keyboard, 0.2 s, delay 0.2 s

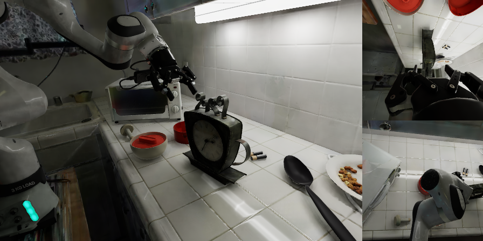R -2 166 616, 44 71 -55, 78 0 62, 88. Camera 381, -3 37 93, 100 8 0

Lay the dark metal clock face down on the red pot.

> d9 f15 s11 x1
